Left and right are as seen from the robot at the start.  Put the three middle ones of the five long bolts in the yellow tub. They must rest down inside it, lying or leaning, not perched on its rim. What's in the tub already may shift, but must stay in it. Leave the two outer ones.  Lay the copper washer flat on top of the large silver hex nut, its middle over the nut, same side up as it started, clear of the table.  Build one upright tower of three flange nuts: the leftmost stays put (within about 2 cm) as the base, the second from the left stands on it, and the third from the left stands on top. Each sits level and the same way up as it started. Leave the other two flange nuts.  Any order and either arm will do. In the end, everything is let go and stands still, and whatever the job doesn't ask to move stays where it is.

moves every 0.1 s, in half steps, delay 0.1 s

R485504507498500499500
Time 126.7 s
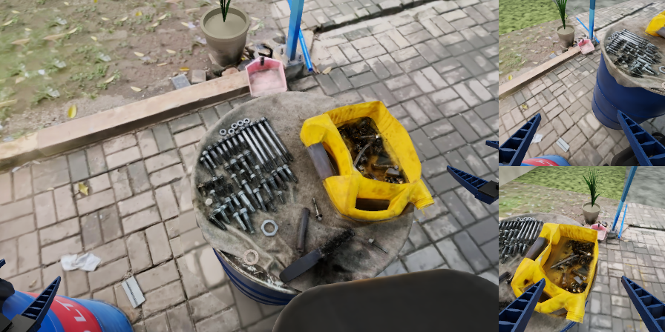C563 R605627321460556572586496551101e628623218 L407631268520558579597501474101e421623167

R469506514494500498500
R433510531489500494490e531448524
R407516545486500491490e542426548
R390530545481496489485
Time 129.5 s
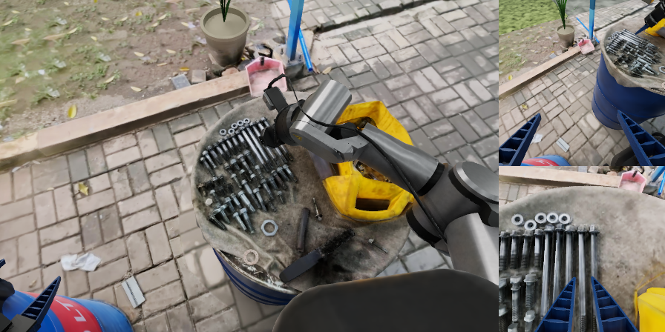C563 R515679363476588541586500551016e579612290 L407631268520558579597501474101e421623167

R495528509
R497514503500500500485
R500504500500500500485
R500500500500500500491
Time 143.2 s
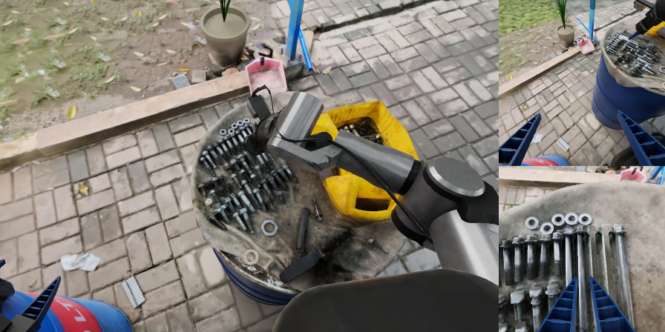C563 R505681360478588542589500546016e572610292 L407631268520558579597501474101e421623167

R500504500498500499484
R501500498500500500492
R501500498500500500492
R500500500500500500492
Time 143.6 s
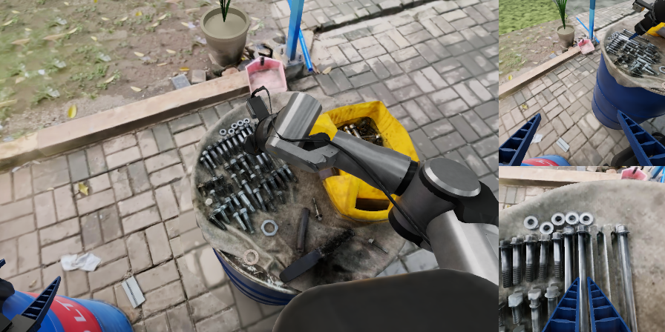C563 R505682360478588542589500546010e571611291 L407631268520558579597501474101e421623167

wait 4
R502480501
R502462501
R501418503
R503386503
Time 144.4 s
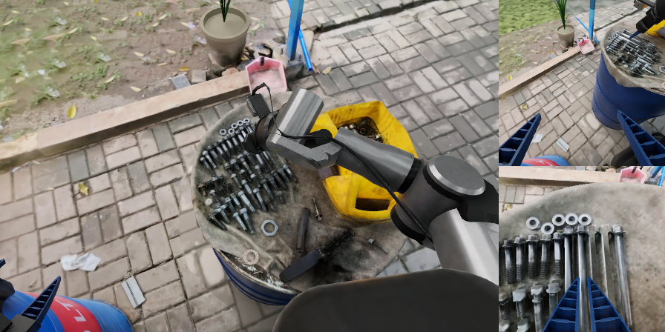C563 R506678359479589541589500546010e572608292 L407631268520558579597501474101e421623167

R532374505504502501491
R563382502502504501491
R604422502502508501491
R623456501504510501491
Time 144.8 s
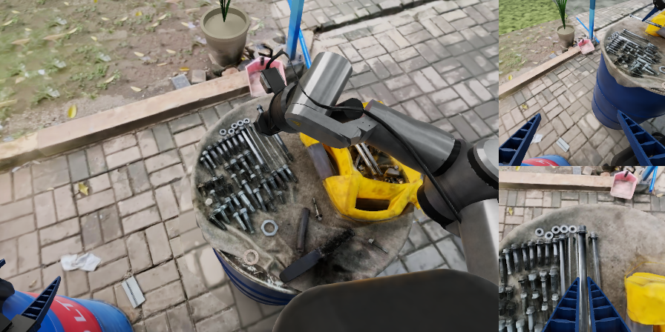C563 R515656359480589542590500544010e582599293 L407631268520558579597501474101e421623167

R641492492500512500491
R641500492500512500491
R641502492500512500491
R639500492500512500491
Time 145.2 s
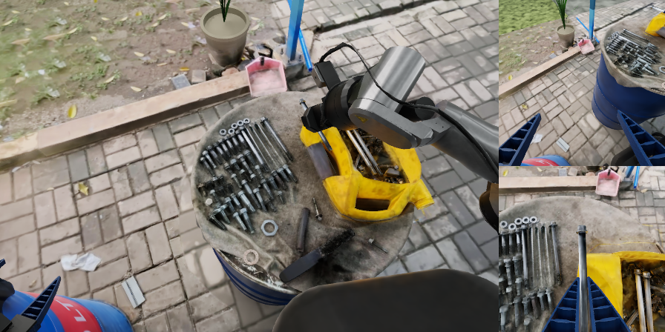C563 R543653358483588544593500536010e603596286 L407631268520558579597501474101e421623167

R639502492500512500491
R639502492500512500491
R626532493500512500491
R613560495500510500492
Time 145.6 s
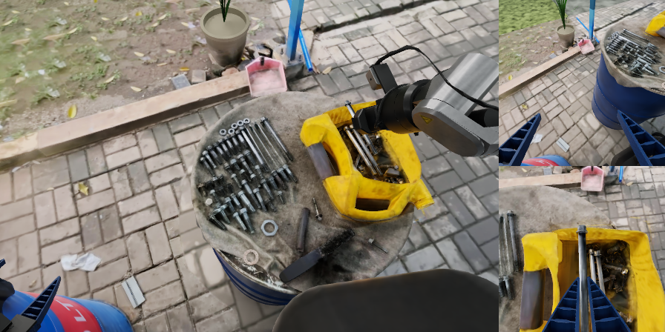C563 R570654357486588545596500529010e618593275 L407631268520558579597501474101e421623167

R567584491498506499491
R534588493
R505572493
R502554494
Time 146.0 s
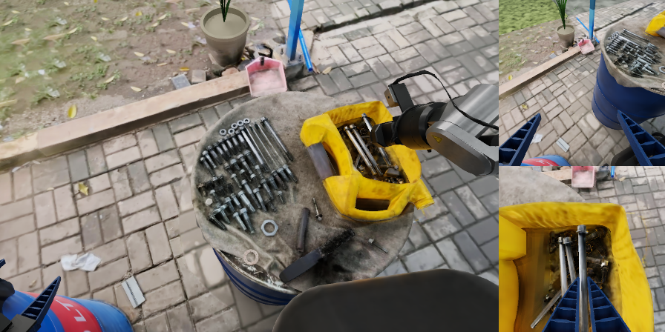C563 R582670356488588546597500526010e623596270 L407631268520558579597501474101e421623167

R498524499500500500514
R498510499500500500507
hold
hold
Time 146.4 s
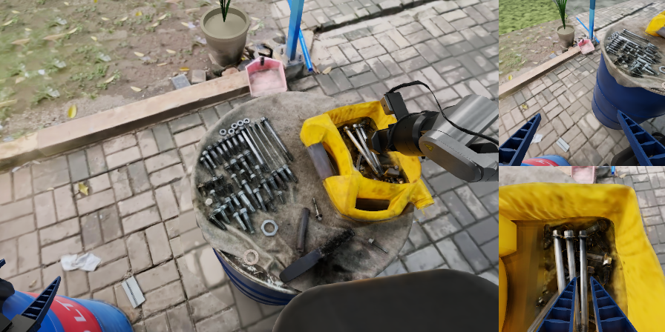C563 R583674356488588546597499526018e623598270 L407631268520558579597501474101e421623167

hold
hold
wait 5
R500484500 L510506514
R500468500 L520510527497502501500
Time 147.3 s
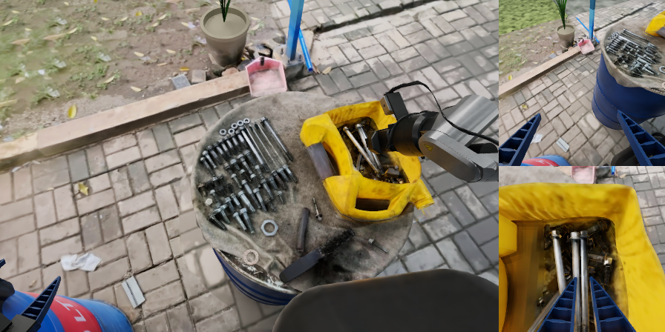C563 R582674356488588545597500526017e623598270 L407631268520558579597501475101e421622168

R502432501500500500512 L544520555495506502490e471468504
R501408498500500500512 L559528577495508502490e456460516
R507386488503500499534 L573540585490510503485
R512380474503498499528 L578538595492510504490
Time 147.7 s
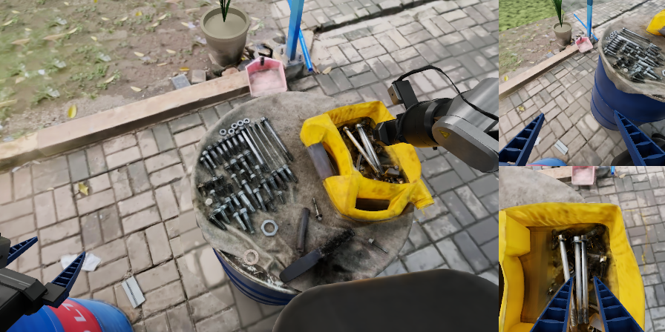C563 R582661354488589544597500525033e625592268 L415636281521561576596501472090e414618172

R518392464503500499540 L583536599492512504486
R518406456503500499535 L581538598492512504491
R516436461502500501536 L580536600494512504487
R513458475502500501520e513476471 L578536599492512504491
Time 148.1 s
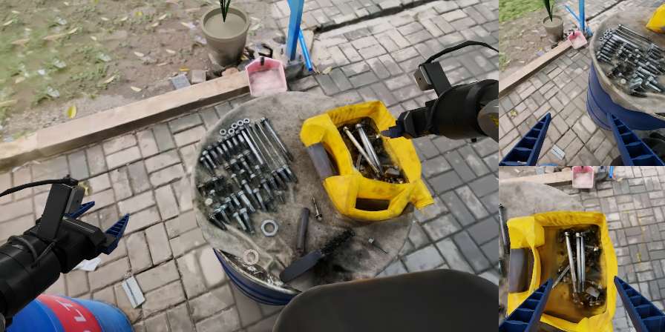C563 R585642346488589545597500526087e629581262 L431644301524566571594501467073e402613191

R509484486501500498509e507494488 L579536597492512504486
R504496495 L578534601494510504490
L580532602494510504487
L582532601493510502491
